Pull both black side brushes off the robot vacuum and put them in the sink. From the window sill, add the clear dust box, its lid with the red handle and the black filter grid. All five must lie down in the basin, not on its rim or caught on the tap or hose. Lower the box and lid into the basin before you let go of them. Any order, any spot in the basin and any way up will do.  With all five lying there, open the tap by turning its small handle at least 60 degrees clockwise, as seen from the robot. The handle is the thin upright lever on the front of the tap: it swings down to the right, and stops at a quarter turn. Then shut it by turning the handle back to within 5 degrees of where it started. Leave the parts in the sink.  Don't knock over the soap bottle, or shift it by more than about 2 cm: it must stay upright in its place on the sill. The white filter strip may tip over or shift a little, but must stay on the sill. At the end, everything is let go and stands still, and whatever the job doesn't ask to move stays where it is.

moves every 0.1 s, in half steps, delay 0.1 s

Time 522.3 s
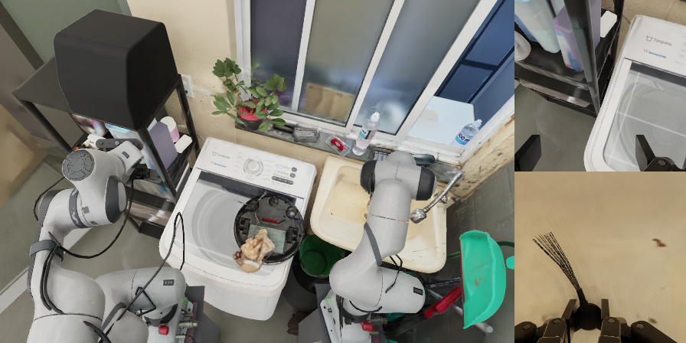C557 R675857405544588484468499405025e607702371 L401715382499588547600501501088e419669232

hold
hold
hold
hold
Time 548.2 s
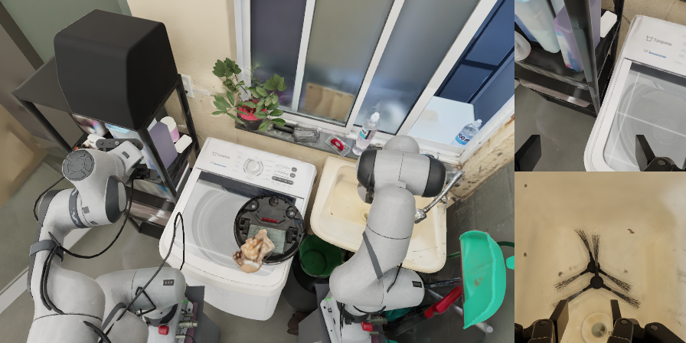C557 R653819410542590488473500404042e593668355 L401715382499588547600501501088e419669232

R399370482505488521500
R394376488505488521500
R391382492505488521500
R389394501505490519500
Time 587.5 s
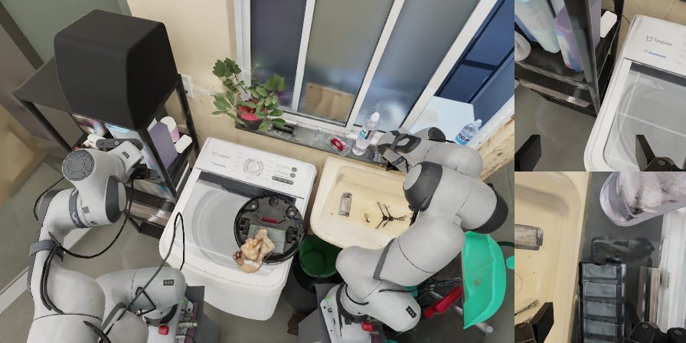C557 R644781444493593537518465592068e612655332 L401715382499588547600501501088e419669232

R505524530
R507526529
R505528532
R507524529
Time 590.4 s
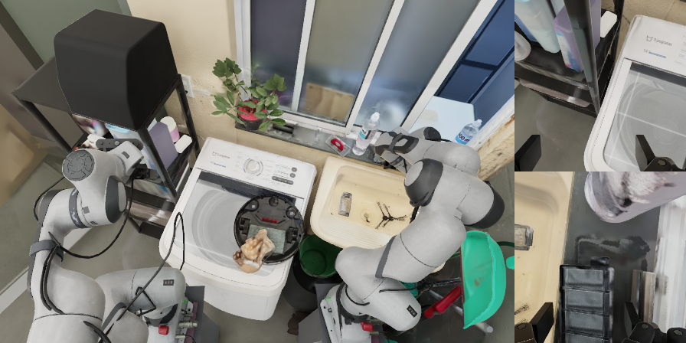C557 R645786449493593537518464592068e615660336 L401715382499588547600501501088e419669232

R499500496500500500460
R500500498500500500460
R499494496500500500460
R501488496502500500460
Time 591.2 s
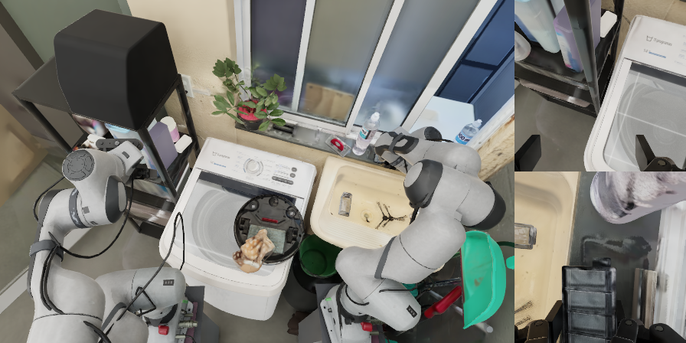C557 R645784447494593537517464592048e613658334 L401715382499588547600501501088e419669232

R495464477
R494476483
R493488489
R493496496
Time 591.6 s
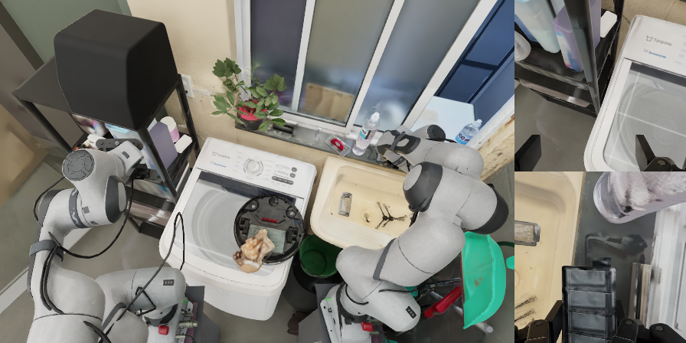C557 R645779445495593537517464592048e611655331 L401715382499588547600501501088e419669232

R493500497501500506490
R494500499501500506490
hold
hold
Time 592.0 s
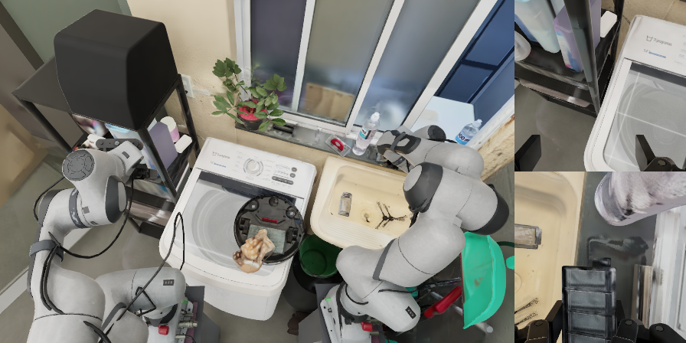C557 R644779444494593537519465592048e611654330 L401715382499588547600501501088e419669232

hold
hold
hold
hold
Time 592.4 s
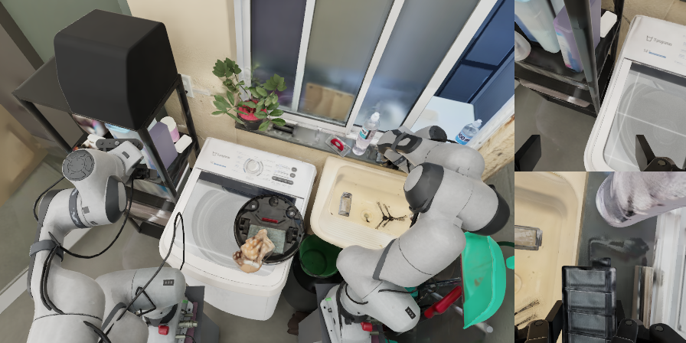C557 R644779444493593537518464592048e611654330 L401715382499588547600501501088e419669232

R494498473
R489496443
R489496433
R489504416
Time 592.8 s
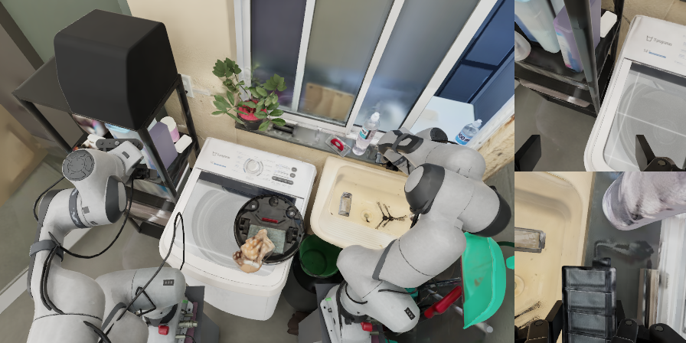C557 R643779441491592537518465592048e611653328 L401715382499588547600501501088e419669232

R489512408
R488520404
R499540414495508489490
R507558424488514484490
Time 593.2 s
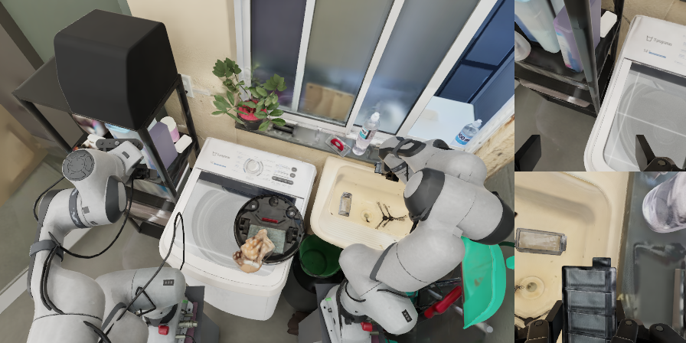C557 R640781429490593536518466592048e607650323 L401715382499588547600501501088e419669232

R512568438486516483490
R517580457485518481490
R519588477486520483490
R519596492486520485490
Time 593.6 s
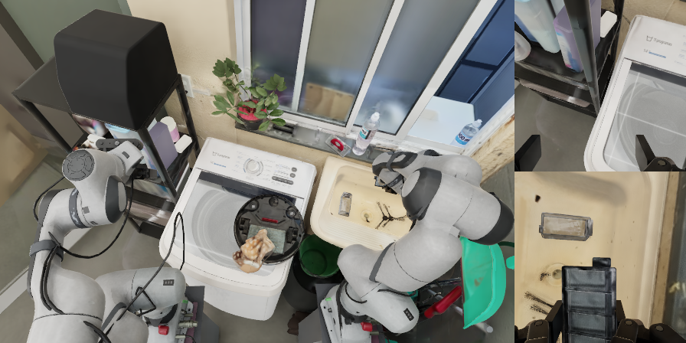C557 R642791418498596529521472594048e606650325 L401715382499588547600501501088e419669232

R520602499488520484490
R524606505488518484490
R527606510488518484490
R529608518491516486490
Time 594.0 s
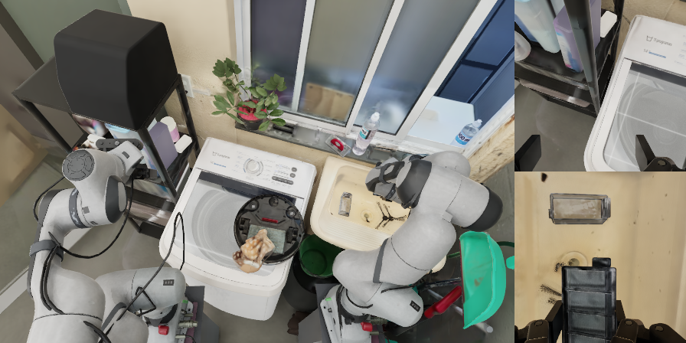C557 R644804413506598519528480594048e607655334 L401715382499588547600501501088e419669232

R530608524493512487490
R530610524495510487490
R531612526497508488490
R529614528500504490490
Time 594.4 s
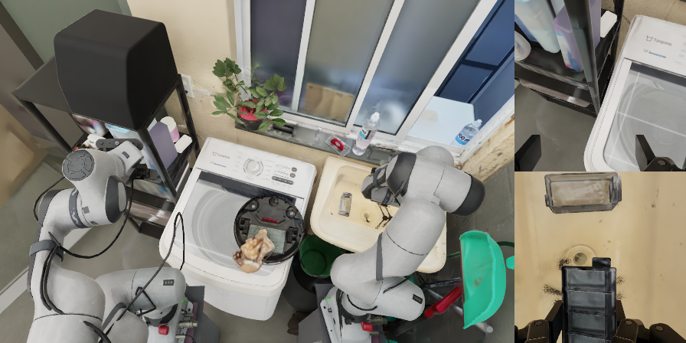C557 R646818412511599512533485593048e607663346 L401715382499588547600501501088e419669232

R528614531503502493490
R528614532504502493490
R528614531504500493490
R526610531505500495490
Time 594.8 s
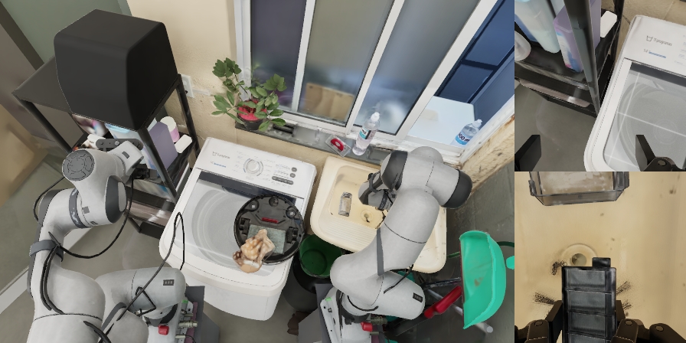C557 R648833413512599511534486593048e610674355 L401715382499588547600501501088e419669232

R521586528505500495490
R521576528505500495490
R518566527505500495490
R518558525505500495490
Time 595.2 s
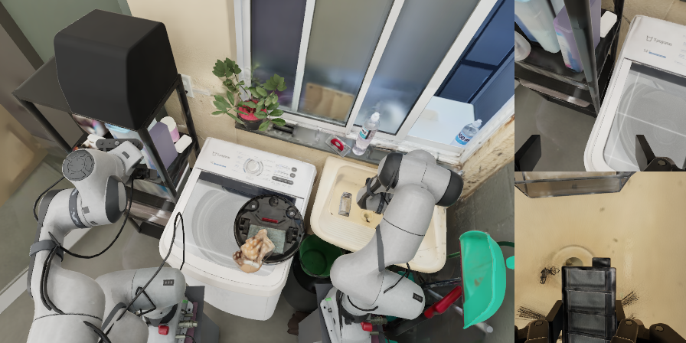C557 R650844415513599510534486593048e613684361 L401715382499588547600501501088e419669232

R515554521507500494490
R515548519507500494490
R512544518505500497490
R510538516505500497490
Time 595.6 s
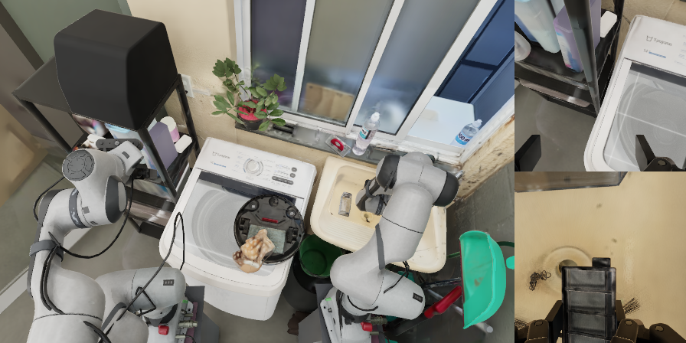C557 R651851416513599510534486593048e614690363 L401715382499588547600501501088e419669232

R510536516505500497490
R508534517505500497490
R508534517505500497490
R506530515505500497490
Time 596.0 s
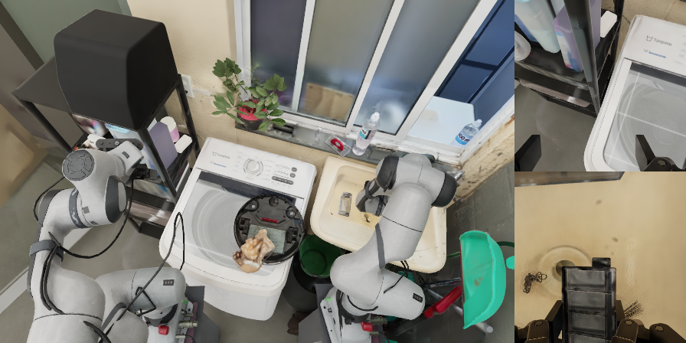C557 R652853416513599510534486593048e615692364 L401715382499588547600501501088e419669232

R506524515505500497490
R503520514507500496490
R503516514507498496490
R503516512505498497490
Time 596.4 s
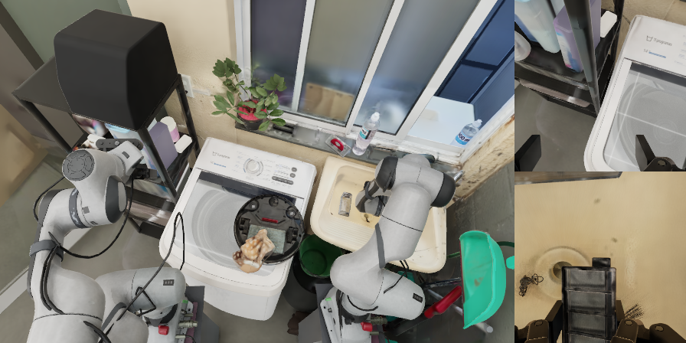C557 R652854416514599511534485593048e615694365 L401715382499588547600501501088e419669232

R504516509505500497490
R504514507
R503510505
R503506505
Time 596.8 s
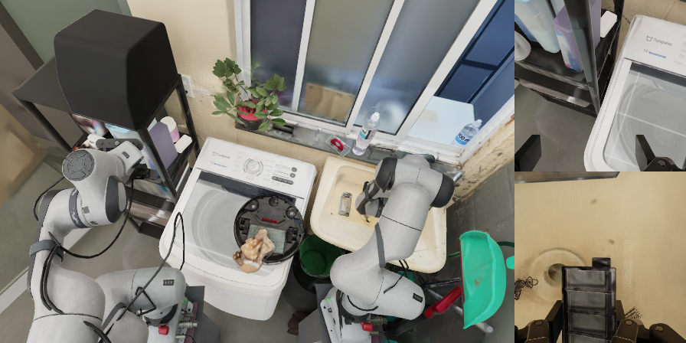C557 R652856417514598512534483592048e616695365 L401715382499588547600501501088e419669232

R501500504
R501498504
R498496500
hold
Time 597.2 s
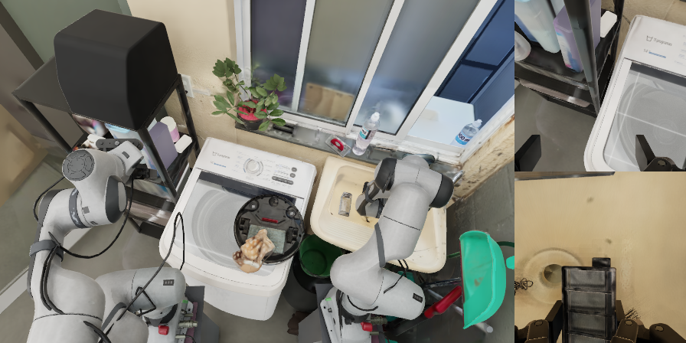C557 R653857418515598513534482592048e616697365 L401715382499588547600501501088e419669232

R498498499
R498498499
R497498497
R499498496
R499498496
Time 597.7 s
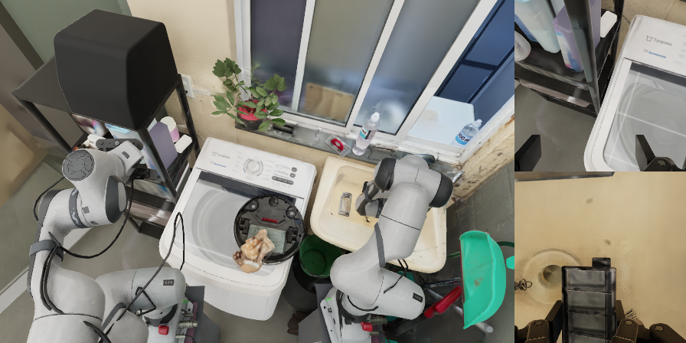C557 R653857418515598513534482592048e615697366 L401715382499588547600501501088e419669232

R499498496
R499498496
R497498497
R497498497
R497498497
R497498497
R497498497
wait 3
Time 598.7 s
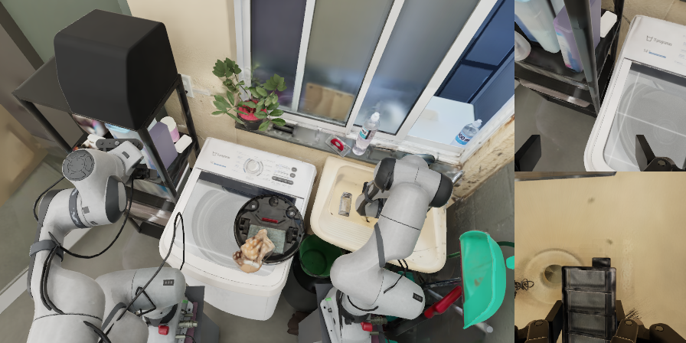C557 R653857418515598513534483592048e615697366 L401715382499588547600501501088e419669232

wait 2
R500496500500500500514
R500496500500500500512
R500498500500500500512
R500498500500500500505
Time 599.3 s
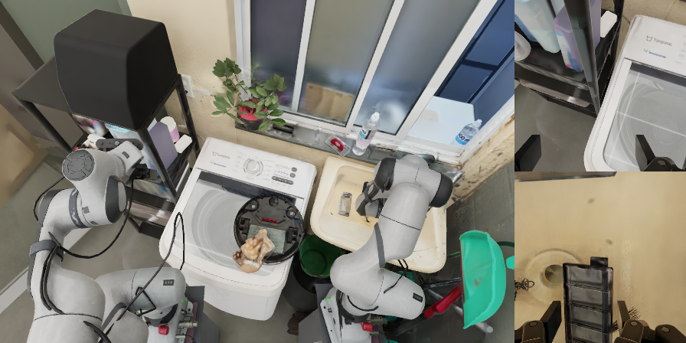C557 R653856418515598513534482592058e615696366 L401715382499588547600501501088e419669232

hold
hold
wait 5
R493458496
R486416493
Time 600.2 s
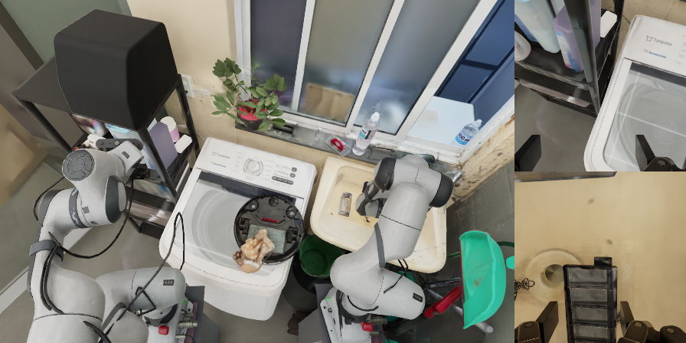C557 R653856418515598513534482592060e615695365 L401715382499588547600501501088e419669232

R479370488
R473340482
R462328476
R453324474
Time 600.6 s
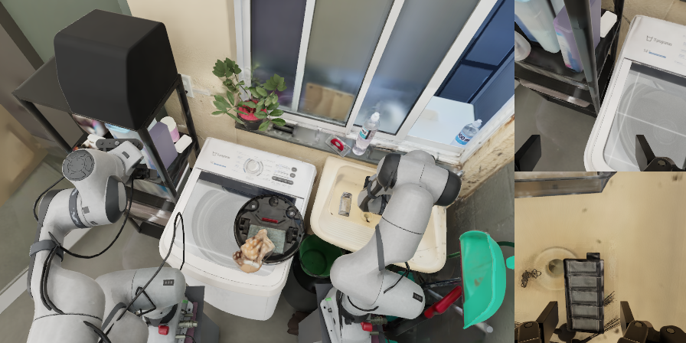C557 R651841419515598515534481592060e612683360 L401715382499588547600501501088e419669232

R434336480493508504500
R419350488491518504500
R404368502491524504495
R392382513491530506495
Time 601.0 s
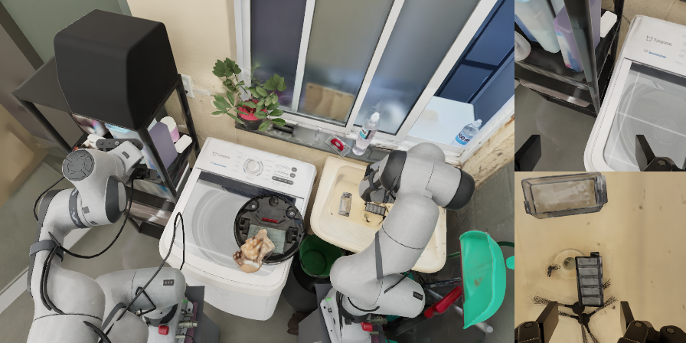C557 R643817418516598511539483591060e604664348 L401715382499588547600501501088e419669232

R390392519491532506494
R390398523493534506500
R391400527493534506500
R392402531494534508500
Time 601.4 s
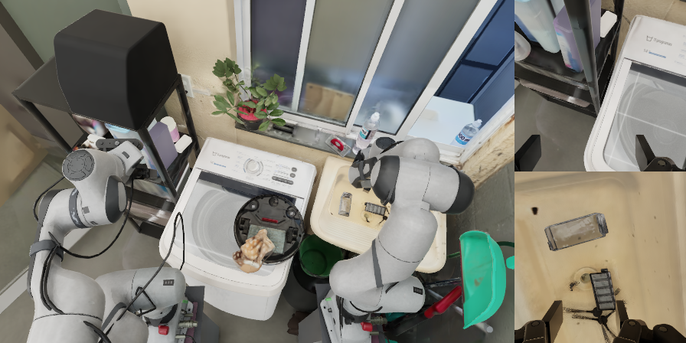C557 R626801421516599505552488584053e594654339 L401715382499588547600501501088e419669232

R394400537492534508495
R395400541492534508495
R395400545492534508494
R392402548494534508500
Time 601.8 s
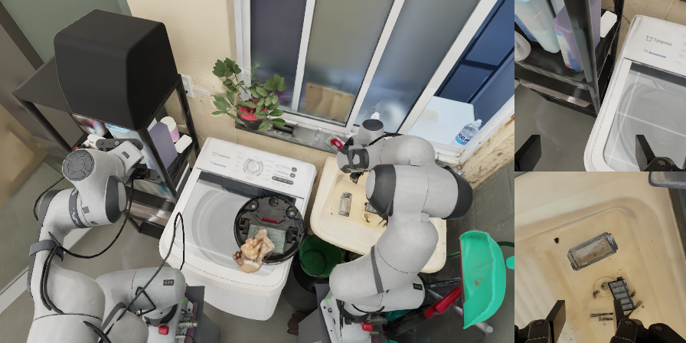C557 R610786424514599498566492574047e587650332 L401715382499588547600501501088e419669232

R392402550492534508500
R391404554492534508500
R404408574494532508495
R417412593496530509495
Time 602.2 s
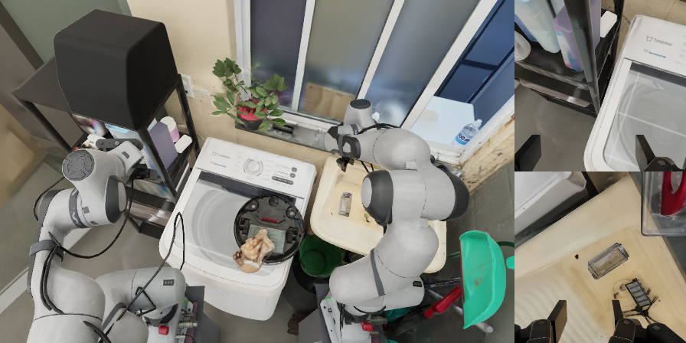C557 R595771429513599493578494562045e584648329 L401715382499588547600501501088e419669232

R449436606503512505500
R473462615511494502500
R491486611514484499500
R495502583508484500500
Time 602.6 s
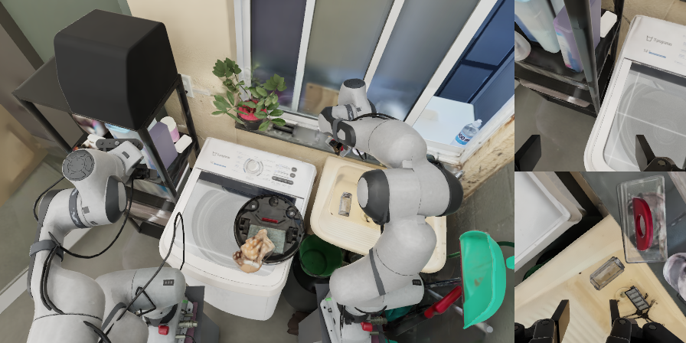C557 R589759441512599496582492556040e582649331 L401715382499588547600501501088e419669232

R502508580510482500500
R507510576510482500500
R511508575510480498500
R512508569508482498500
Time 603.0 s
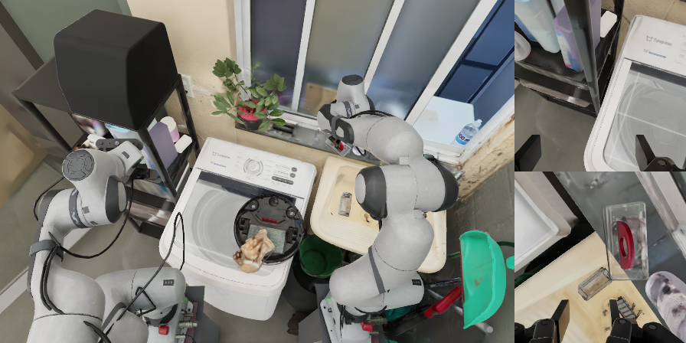C557 R589759448514599501580488559040e582651335 L401715382499588547600501501088e419669232

R513508565508484500500
R514508560508484500500
R513508556506486501500
R512508553506486501500
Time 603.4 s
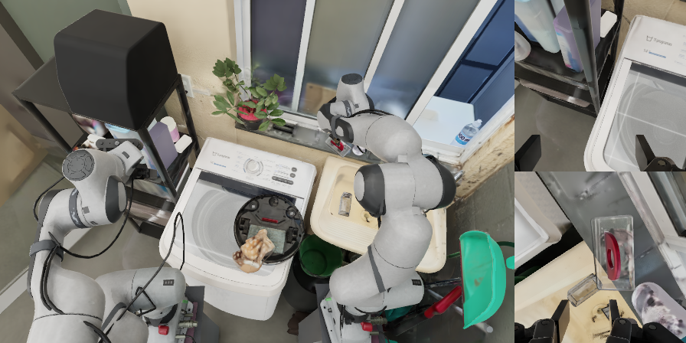C557 R591758453515599505577485562040e582652337 L401715382499588547600501501088e419669232

R510508553506486501500
R510508551506486501500
R508508545504488501500
R507508539502490501500
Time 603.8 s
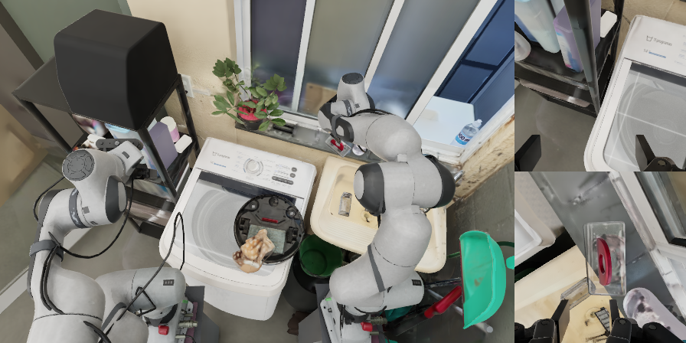C557 R592758456516598507575483564040e582653338 L401715382499588547600501501088e419669232

R507508537502490501500
R504508536502490501500
R504508534502492501500
R503508532502492501500
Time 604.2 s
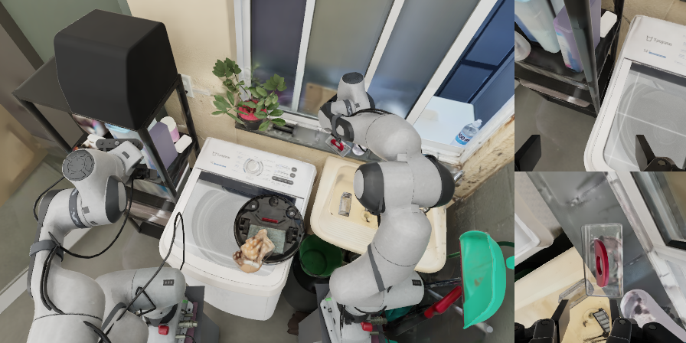C557 R592758457516598508575483564040e582653338 L401715382499588547600501501088e419669232

R504508528502494501500
R501508520
R498504511
R495500503
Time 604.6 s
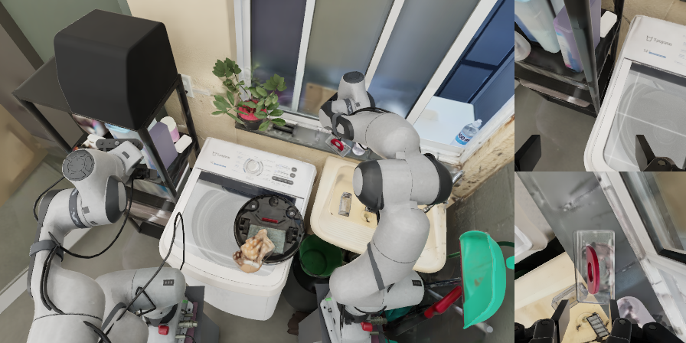C557 R593759460516598509573482566040e583654341 L401715382499588547600501501088e419669232

R494498499
R493496497
R497498495
R499498494
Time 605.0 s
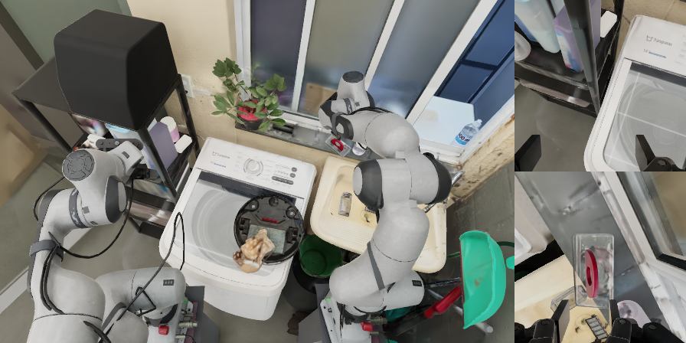C557 R593760461516598509572482567040e583655341 L401715382499588547600501501088e419669232

R499498494
R499498494
R499498494
R497498495
R497498495
R497498495
R499498494
R499498494
R501500494
R501500494
R501502494
R501502494
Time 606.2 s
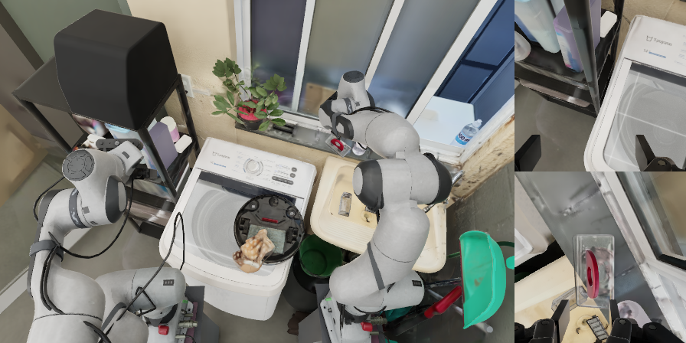C557 R593759461515598509573483566040e583655341 L401715382499588547600501501088e419669232

R501500496
hold
hold
hold
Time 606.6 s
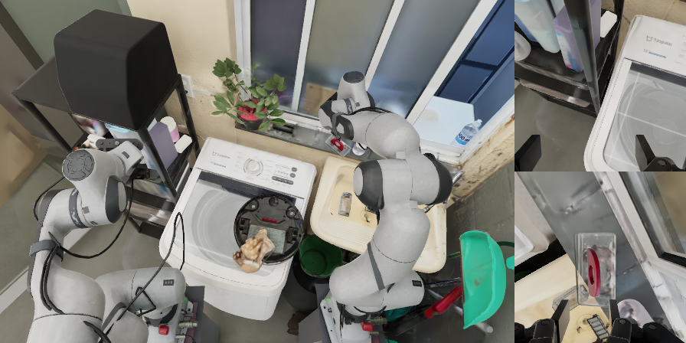C557 R593759460515598509573483566040e583655341 L401715382499588547600501501088e419669232

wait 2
R499530506502496508500
R500560510504494518500
R503562512504494518500
R506574517504494516500
R503582524503492514500
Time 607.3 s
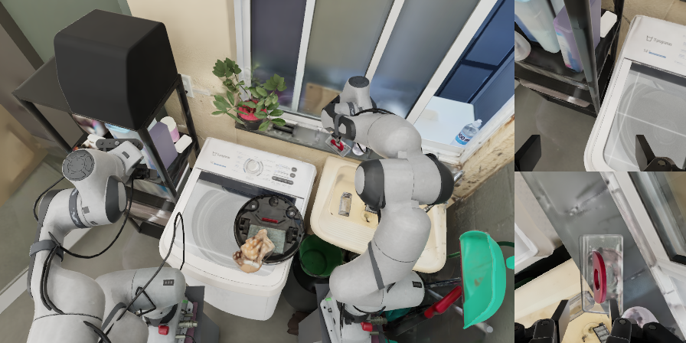C557 R593765459508599510574487567040e584655342 L401715382499588547600501501088e419669232

R498576525504492509500
R498568525503494505500
R497550523503494503500
R497536521
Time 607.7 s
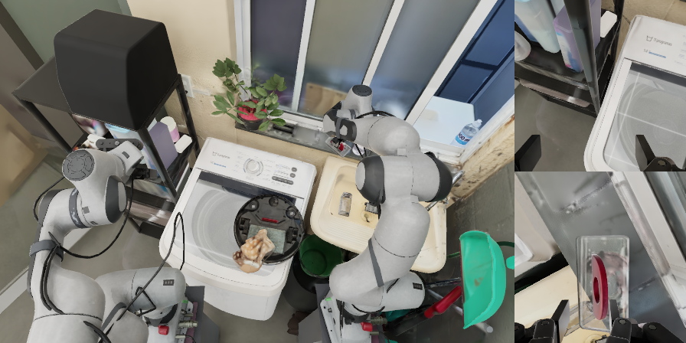C557 R593775460504599510573490567040e586658345 L401715382499588547600501501088e419669232

R497526521504496501494
R498520519504496501494
R498516519502496501492
R498516517
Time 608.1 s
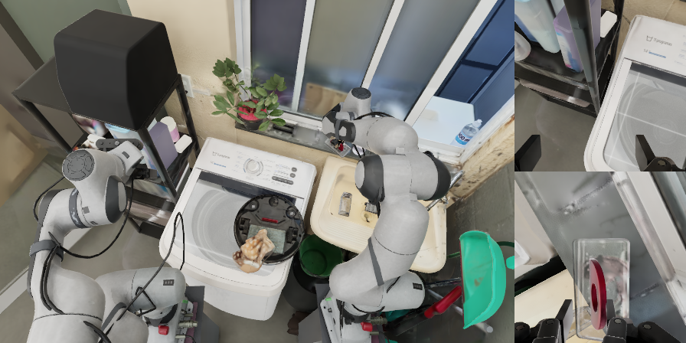C557 R593777461503599511573490568034e587659347 L401715382499588547600501501088e419669232

R500514516502496500495
R500514516
R500514516502496500470
R500514516502496500472
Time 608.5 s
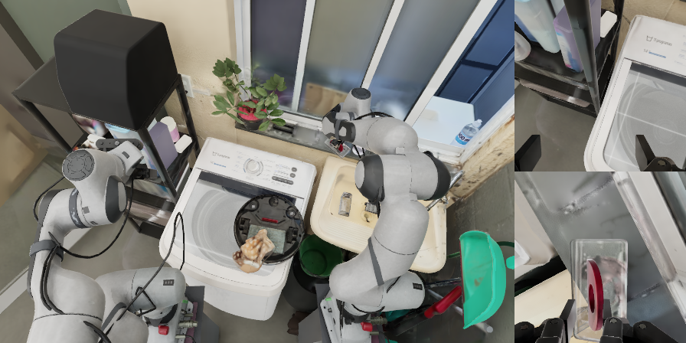C557 R593778461503599511573491568027e587659347 L401715382499588547600501501088e419669232

R500512516502496500475
R499508515502498500486
R502506510500498500494
R502504510502498500494
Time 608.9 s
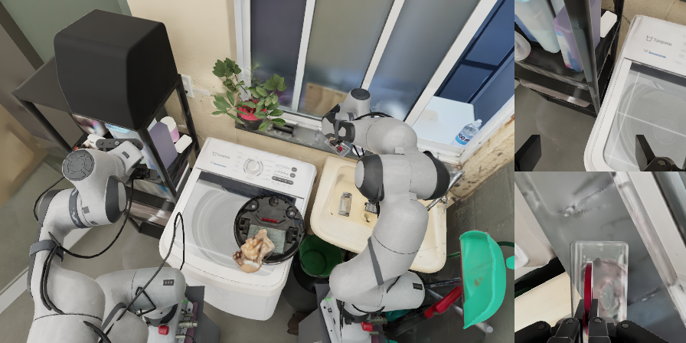C557 R593778462503599511572490568006e587660347 L401715382499588547600501501088e419669232

R502504510500498500494
R502504510
R502504508
R502504508
R502504508
R499498506
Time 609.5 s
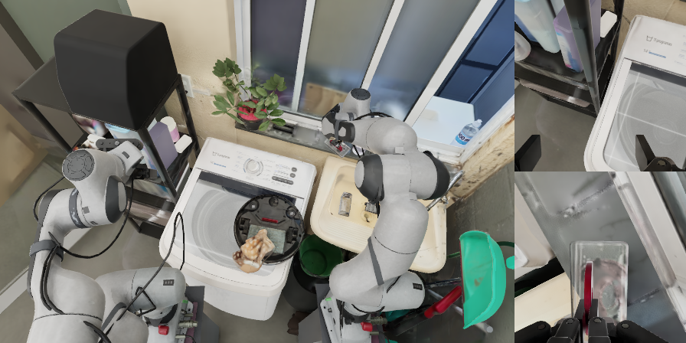C557 R593778462503599512572490569006e587660347 L401715382499588547600501501088e419669232

R499494504
R496482499
R493470496
R488454491
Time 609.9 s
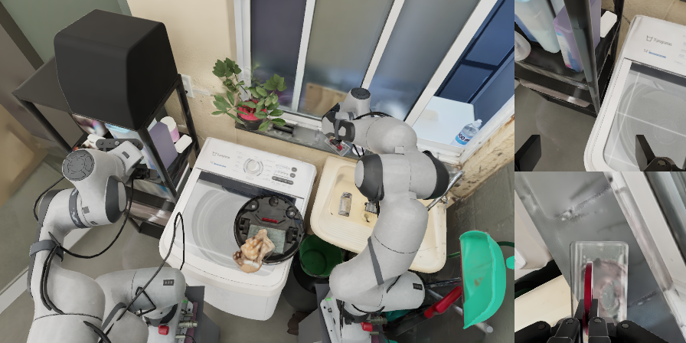C557 R593778463503599512572490569006e587660348 L401715382499588547600501501088e419669232

R486440485
R489446480
R493456477
R497470476
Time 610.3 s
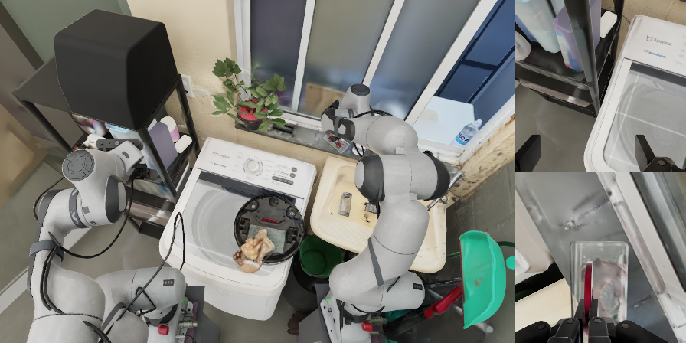C557 R591774464502599513571489570006e586659347 L401715382499588547600501501088e419669232

R499478478
R499484480
R499490486
R497496488
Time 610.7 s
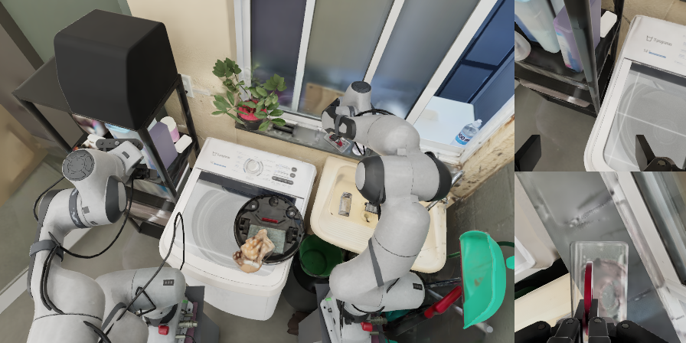C557 R591771463502599512571490570006e586658345 L401715382499588547600501501088e419669232

R498500492
R499504494
R498502499
hold
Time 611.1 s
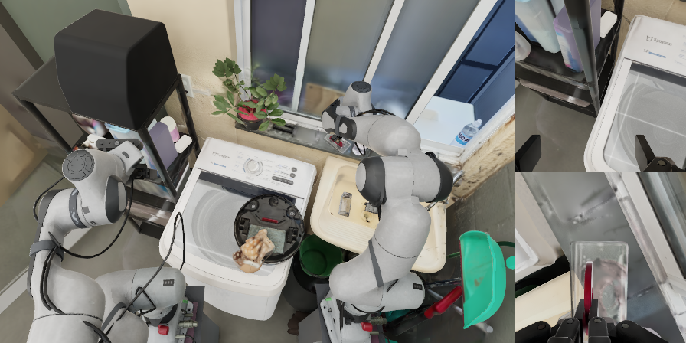C557 R591770461502599511571490570006e586657344 L401715382499588547600501501088e419669232

hold
hold
hold
hold
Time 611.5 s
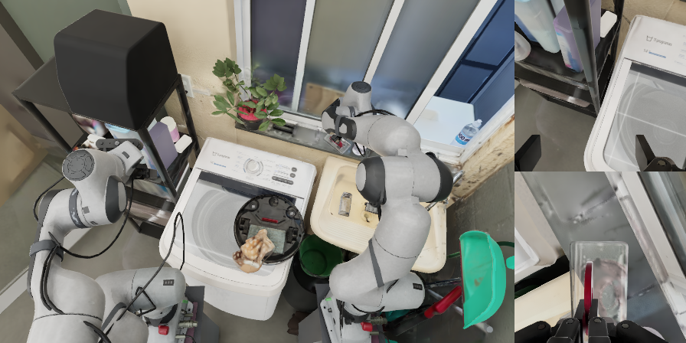C557 R591770461502599511572491569006e586657344 L401715382499588547600501501088e419669232

hold
R493500477
R485500452
R479500427
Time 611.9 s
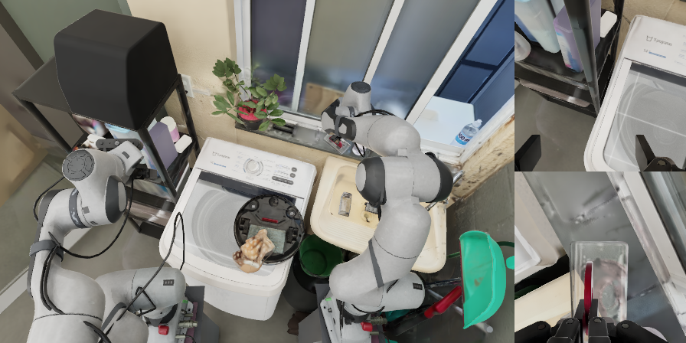C557 R590770460502599511572491569006e586656343 L401715382499588547600501501088e419669232

R473498412
R471496402
R482500397
R494504395
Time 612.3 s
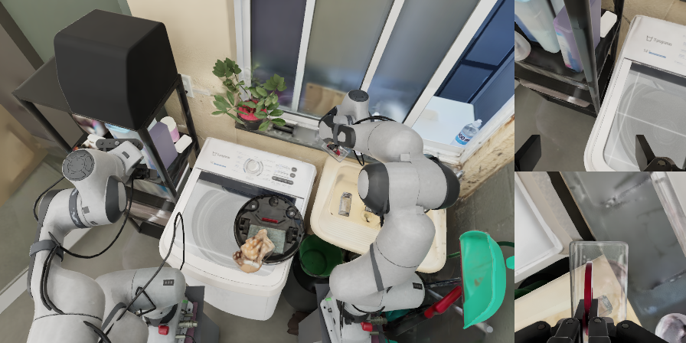C557 R586771447502599510572491569006e584651334 L401715382499588547600501501088e419669232

R503508397
R523516406500492498494
R545522418497486495494
R562526430492478494494
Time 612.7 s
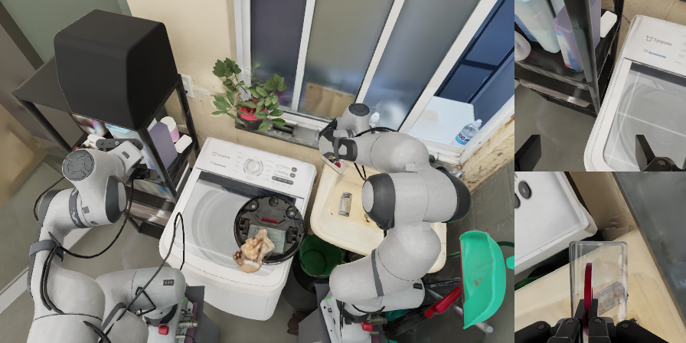C557 R586773434503600509571492570006e584647326 L401715382499588547600501501088e419669232

R580532447492474492494
R589534459492472492494
R595536468493472489494
R596538472493472489494
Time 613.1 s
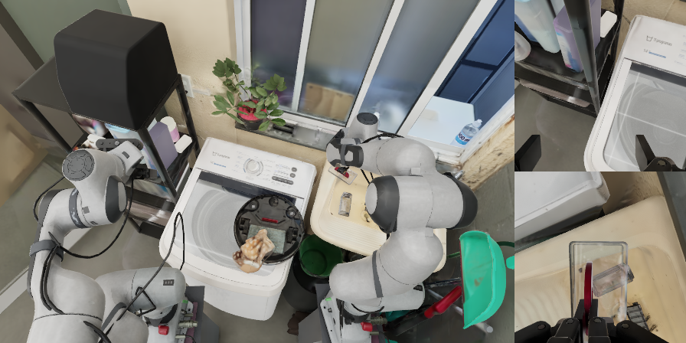C557 R595778424505600503565494576006e585646324 L401715382499588547600501501088e419669232

R595542476491472490494
R594546478491472490494
R592552483491472490494
R592558483490472492494
